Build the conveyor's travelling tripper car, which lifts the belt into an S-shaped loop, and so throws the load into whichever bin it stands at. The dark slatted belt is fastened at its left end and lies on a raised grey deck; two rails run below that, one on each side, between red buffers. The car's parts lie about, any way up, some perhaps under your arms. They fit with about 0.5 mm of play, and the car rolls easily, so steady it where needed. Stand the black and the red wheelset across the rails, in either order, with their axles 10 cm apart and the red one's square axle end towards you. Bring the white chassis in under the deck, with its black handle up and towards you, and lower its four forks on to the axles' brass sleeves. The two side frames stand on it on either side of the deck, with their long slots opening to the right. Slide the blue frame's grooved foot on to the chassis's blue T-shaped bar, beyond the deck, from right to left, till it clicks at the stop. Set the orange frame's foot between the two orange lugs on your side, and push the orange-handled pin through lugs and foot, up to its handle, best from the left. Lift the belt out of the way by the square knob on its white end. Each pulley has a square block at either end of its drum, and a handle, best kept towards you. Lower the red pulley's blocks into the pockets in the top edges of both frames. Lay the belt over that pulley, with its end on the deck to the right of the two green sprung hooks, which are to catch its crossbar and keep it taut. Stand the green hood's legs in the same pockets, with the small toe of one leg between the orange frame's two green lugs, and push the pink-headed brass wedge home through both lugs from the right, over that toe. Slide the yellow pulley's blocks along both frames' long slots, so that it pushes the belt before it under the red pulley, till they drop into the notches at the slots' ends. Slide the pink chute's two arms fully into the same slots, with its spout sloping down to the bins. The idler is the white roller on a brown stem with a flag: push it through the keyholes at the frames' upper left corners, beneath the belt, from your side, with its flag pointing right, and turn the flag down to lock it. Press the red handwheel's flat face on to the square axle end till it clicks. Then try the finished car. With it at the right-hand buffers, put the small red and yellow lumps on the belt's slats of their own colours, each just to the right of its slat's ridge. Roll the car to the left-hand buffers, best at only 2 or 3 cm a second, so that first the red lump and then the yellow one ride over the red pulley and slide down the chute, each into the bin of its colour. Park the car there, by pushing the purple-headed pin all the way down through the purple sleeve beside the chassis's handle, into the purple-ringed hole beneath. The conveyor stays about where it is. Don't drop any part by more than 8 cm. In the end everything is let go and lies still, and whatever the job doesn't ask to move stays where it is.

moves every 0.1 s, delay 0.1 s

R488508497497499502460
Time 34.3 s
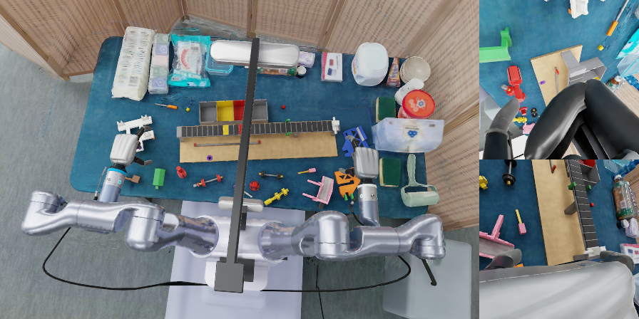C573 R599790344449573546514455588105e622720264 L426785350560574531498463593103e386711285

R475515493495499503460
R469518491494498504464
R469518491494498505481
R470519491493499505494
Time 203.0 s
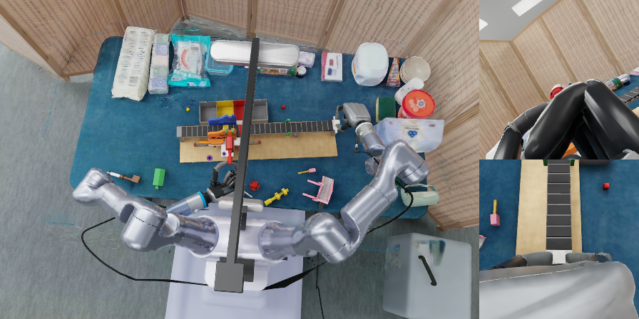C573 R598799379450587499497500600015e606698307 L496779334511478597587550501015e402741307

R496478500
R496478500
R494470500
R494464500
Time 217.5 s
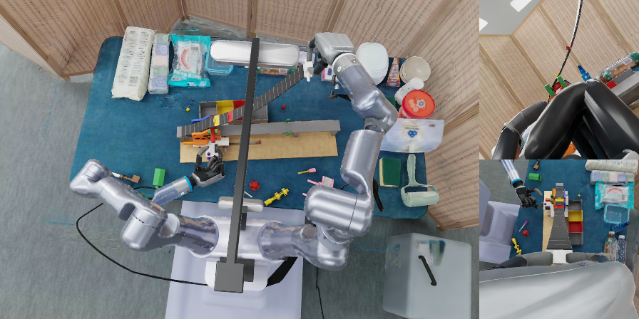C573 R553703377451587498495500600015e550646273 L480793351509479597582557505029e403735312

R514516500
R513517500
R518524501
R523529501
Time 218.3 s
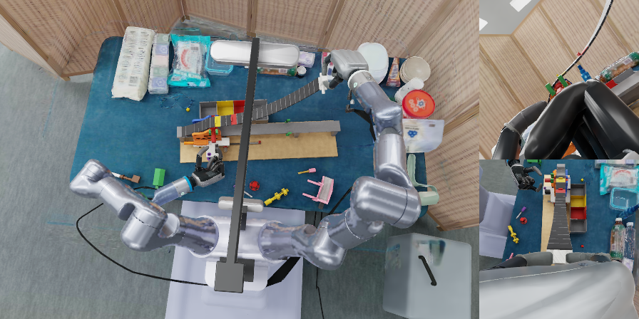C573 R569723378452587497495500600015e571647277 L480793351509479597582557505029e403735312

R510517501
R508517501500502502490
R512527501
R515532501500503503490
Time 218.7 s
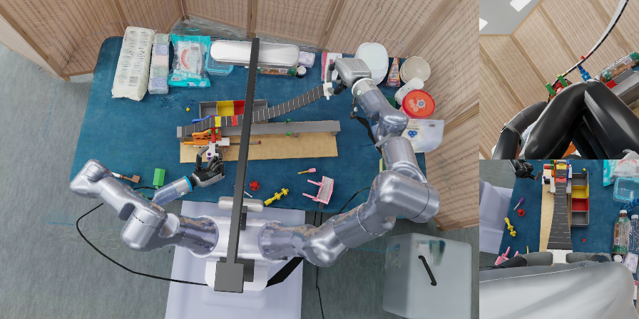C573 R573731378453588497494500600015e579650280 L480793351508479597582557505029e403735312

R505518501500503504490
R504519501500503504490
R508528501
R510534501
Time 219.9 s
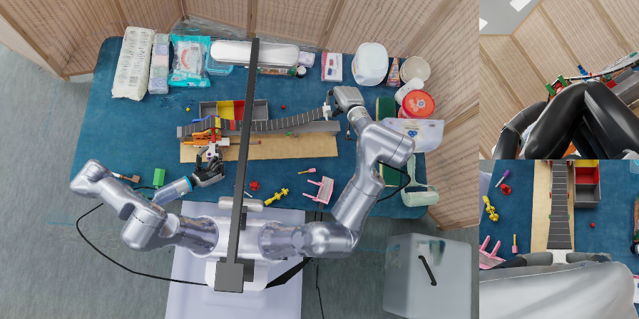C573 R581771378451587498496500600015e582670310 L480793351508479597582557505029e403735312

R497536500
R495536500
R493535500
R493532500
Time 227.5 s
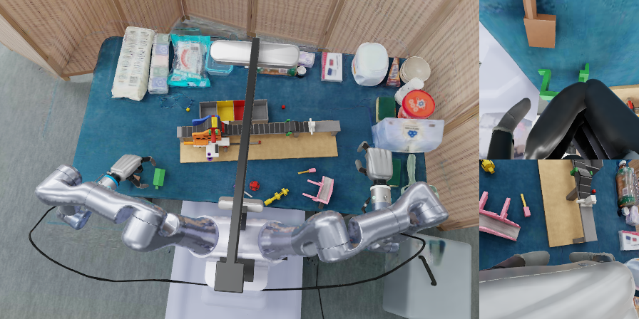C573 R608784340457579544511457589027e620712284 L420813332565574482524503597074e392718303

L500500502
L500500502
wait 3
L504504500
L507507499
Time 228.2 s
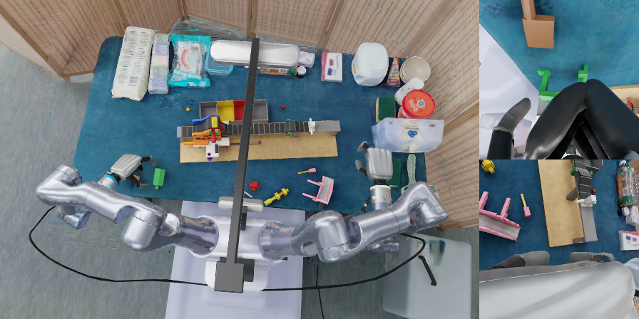C573 R608784340458579544511457589027e620712284 L421813332565574482524503597074e392718303

L507507498
L504504498
L503503498
L504504498
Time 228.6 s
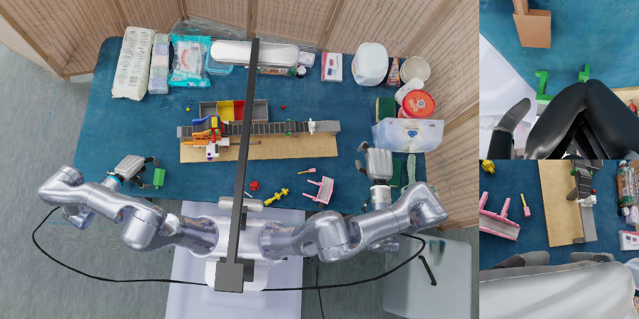C573 R608784340458579544511457589027e620712284 L423815332565574482524503597074e392720304

L505506498
L504506498
L503505498
L501502499500500500488
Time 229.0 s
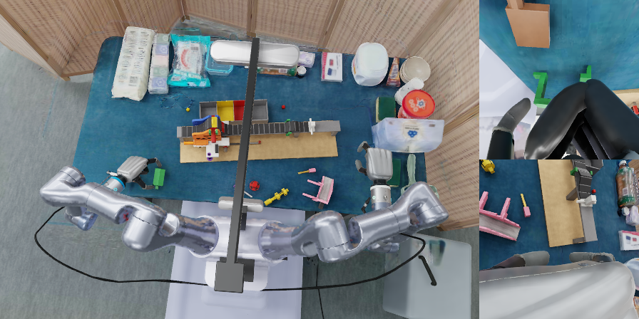C573 R608784340458579544511457589027e620712284 L425817331565574482524503597074e392721303

L500501499500500500488
L499500499500500500495
hold
hold
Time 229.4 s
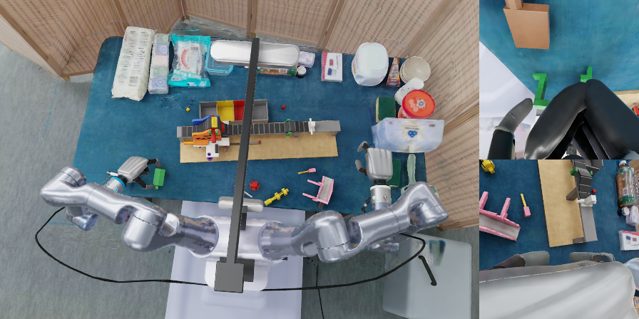C573 R608784340458579544511457589027e620712284 L425817331565574482524503597067e393722303

hold
L500500499500500500460
L500500500500500500460
L500500500500500500460
L500500500500500500460
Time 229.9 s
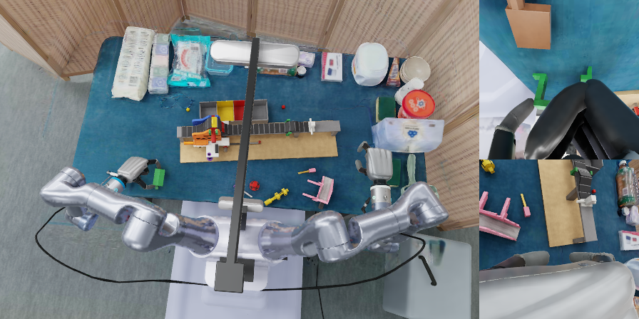C573 R608784340458579544511457589027e620712284 L425817331565574482524503597063e392722303

L500500500500500500460
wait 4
L501485501
L503470502
L513460512498500499490
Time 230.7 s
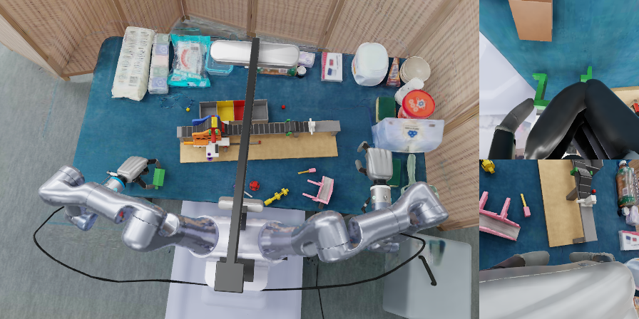C573 R608784340458579544511457589027e620712284 L425812331565574482524503597063e393715305

L524457520496500498490
L531456525496500497490
L531457525495500497490
L531458525495500498490
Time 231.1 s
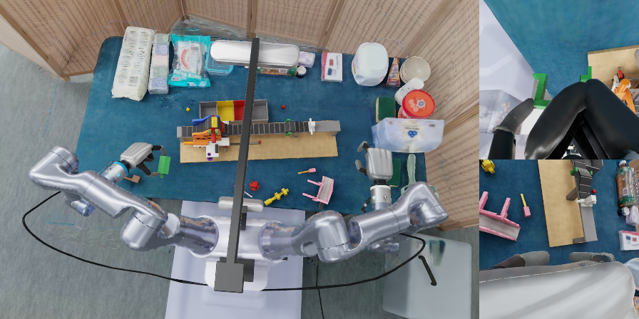C573 R608784340458579544511457589027e620712284 L435796339567571478524507597063e397699311

L531459525496501498490
L533461526496500498490
L534462528496500499490
L532470524498499499490
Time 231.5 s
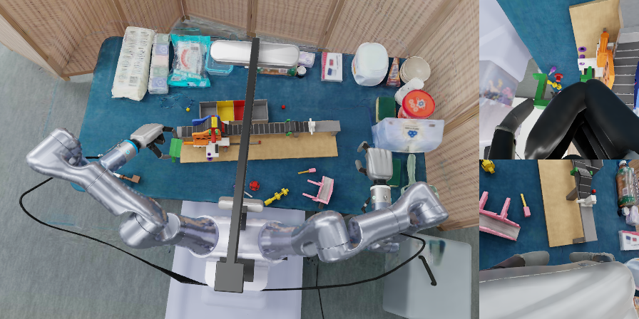C573 R608784340458579544511457589027e620712284 L450778351571566473523514596063e408678313

L527478521500499501490
L526483517498499500490
L519487512
L519492513500499501490
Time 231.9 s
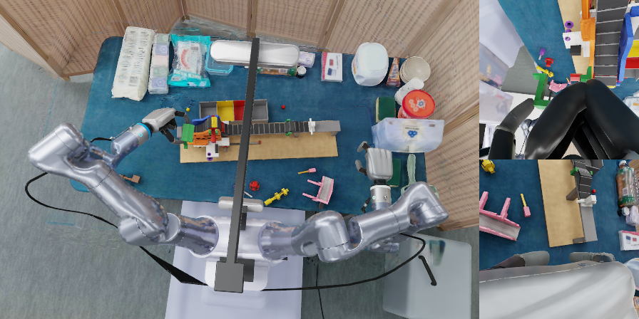C573 R608784340458579544511457589027e620712284 L459771358571566474522514597063e415670312

L524493518500496502490
L533490520501497501490
L523495512
L522498511500498501490
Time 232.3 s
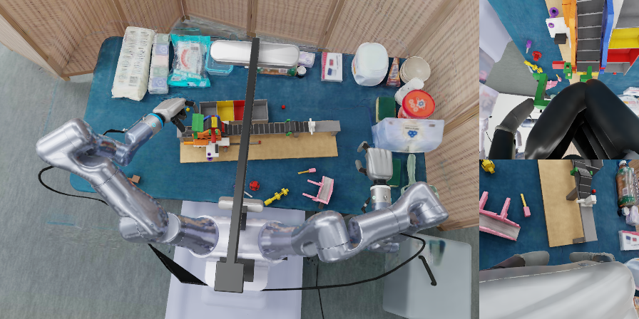C573 R608784340458579544511457589027e620712284 L468768366571567478517514598063e421667314

L522501515501496502490
L526499513501497500490
L521500510500498501490
L517499509
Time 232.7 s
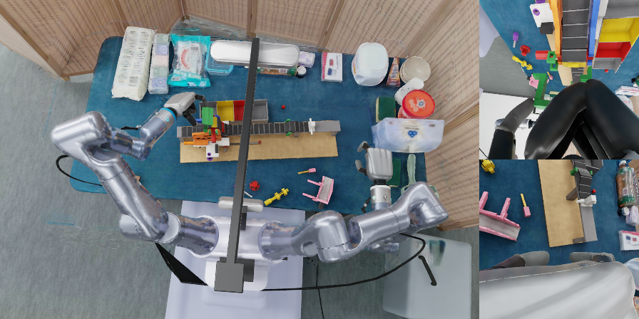C573 R608784340458579544511457589027e620712284 L475768372570569483511513599063e428667318

L511504505500500500490
L505509502
L503509500
L502507501
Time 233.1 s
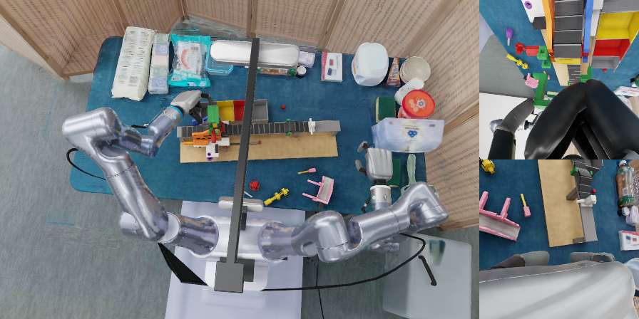C573 R608784340458579544511457589027e620712284 L479770373570569483511513599063e432668321

L502507501501499501490
L502507501
L503507500
L501505500
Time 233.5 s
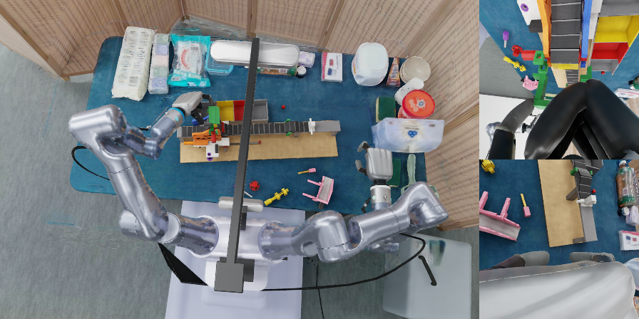C573 R608784340458579544511457589027e620712284 L480772374570570484510512599063e434671324

L500502501
hold
hold
hold
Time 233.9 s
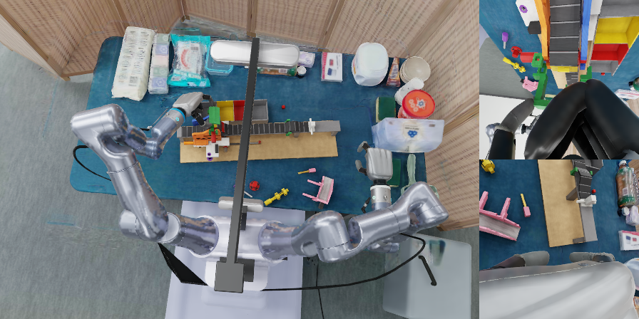C573 R608784340458579544511457589027e620712284 L480773374570570485510512599063e434672325

hold
L501504499
L501507499499501499490
L500508499
L499507500
L501507500
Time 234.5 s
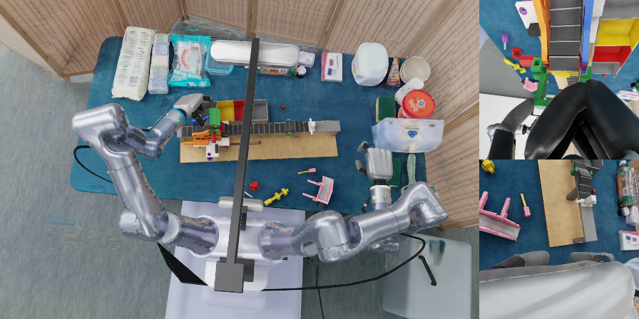C573 R608784340458579544511457589027e620712284 L480776374570569483511513599063e433674326

L501507500499501499490
L500505500
L499502500
hold
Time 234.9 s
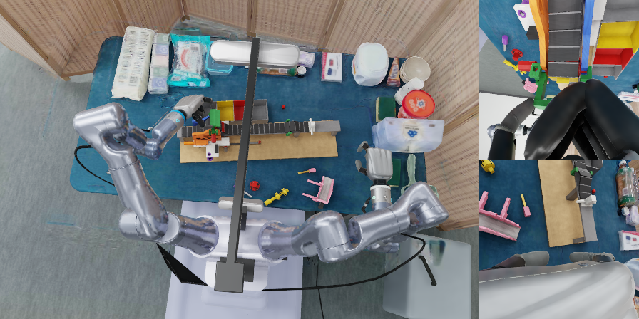C573 R608784340458579544511457589027e620712284 L480778374570569482511514598063e433676328

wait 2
L501503499
L501506500
L500506500
L500503500
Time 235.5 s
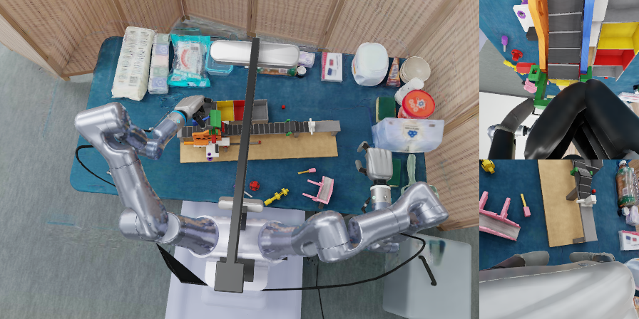C573 R608784340458579544511457589027e620712284 L480779374571569482512514598063e433677329

hold
hold
hold
L500501500
L500502500
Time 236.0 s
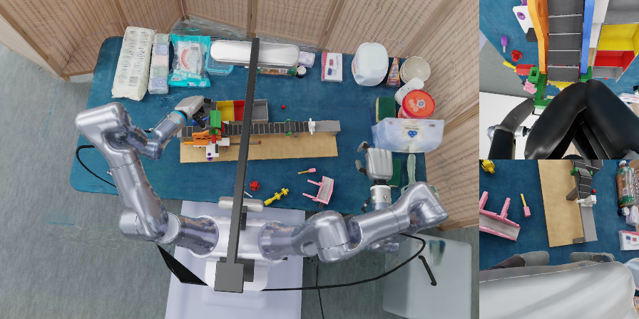C573 R608784340458579544511457589027e620712284 L480780374571569482512514598063e433678329

hold
hold
hold
hold
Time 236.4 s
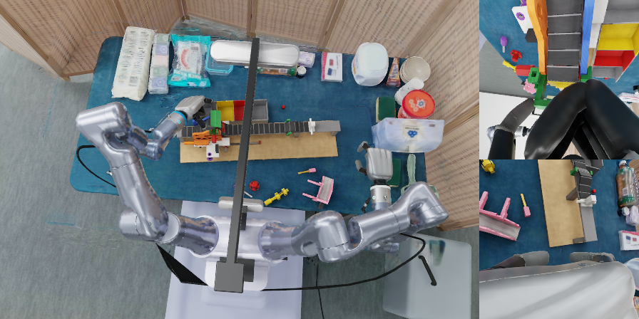C573 R608784340458579544511457589027e620712284 L480780374571568482512514598063e433678329

hold
hold
hold
hold
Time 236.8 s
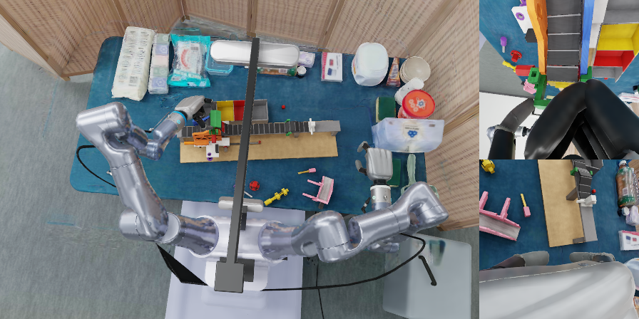C573 R608784340458579544511457589027e620712284 L480780374571569482512513598063e433678329

hold
R491512500496497500500 L499501499500499500514
R483524500491494500500 L500501499500499500509
R480527500490493500500 L500500499500500500506
R481527500490493500500 L500500499500500500514
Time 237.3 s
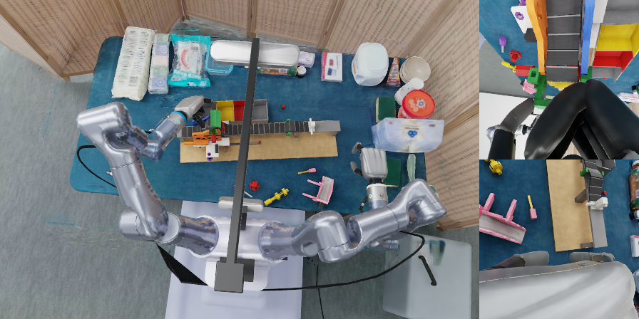C573 R604790340456582536506463593027e619712287 L480780374571569483511513599064e433678329

R479529500489493501500 L500500500500500500514
R480527501489493501500 L500499501500500500508
R480527500490493500500 L493493502500499499500
R480529500489493500500 L486486503
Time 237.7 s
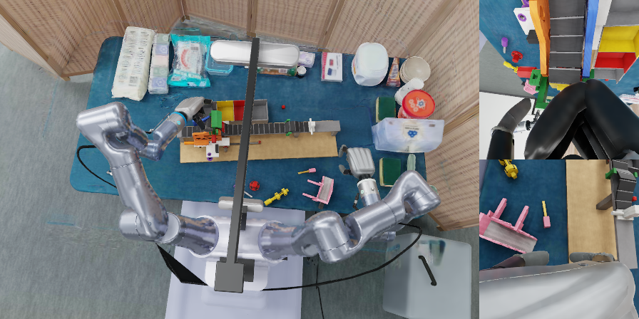C573 R596801341452586519497477597027e617713293 L480780373571568482511514598073e433678329

R481527500490493501500 L483486504499498499500
R481526501490493500500 L486494498496496495500
R479529500489493500500 L489501493493494492500
R479528499490493501500 L491504491493494492500
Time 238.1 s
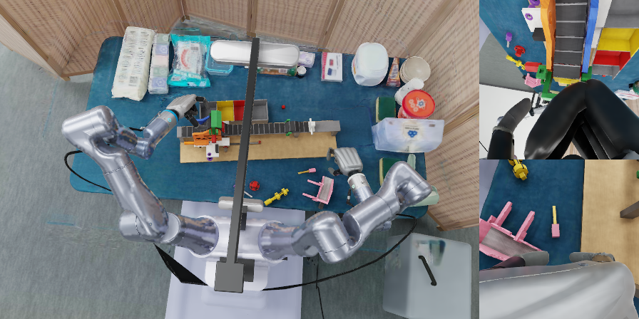C573 R588812341451587501488492599027e613714299 L474777373575563482508518598073e427675325

R483526498494495500500 L492504490492493490500
R485525498496497500500 L492507488490491488500
R489515499 L491509487489490488460
R495504501 L492508487489491488460
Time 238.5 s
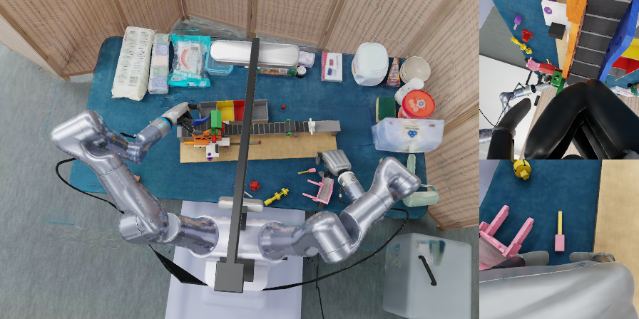C573 R582822340451587491482500598027e610719303 L471780368586548484500531595064e420678323

L493508487489491488473
L492508488489491488491
L492508488489491487500
L492508488489490487500
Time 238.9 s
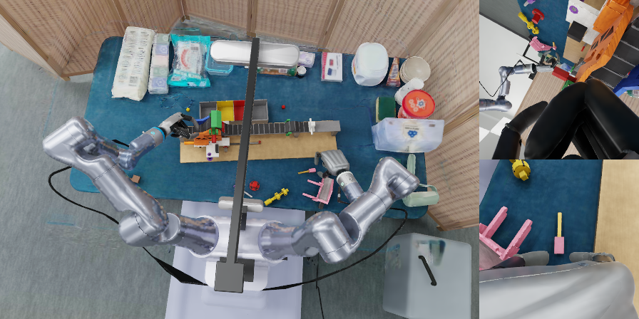C573 R581822340451586490482501598027e609719304 L467783362596526492494550587025e412683320

L492508488489490488500
L493508488489491488500
L493508488490491488500
L493508488490491488500
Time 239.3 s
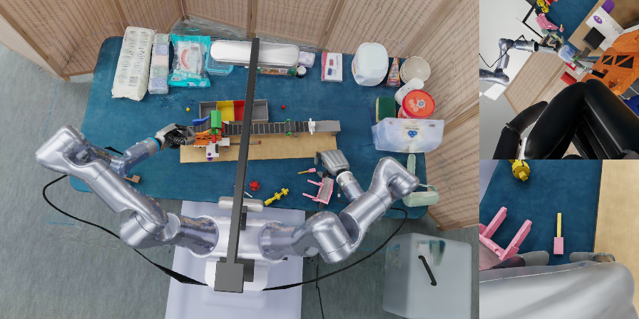C573 R581822340451586490482500598027e609719304 L465786357600510502493563577025e406688318

L492508488489491487500
L492508488489491487500
L492509488490491488500
L493508488490491488500
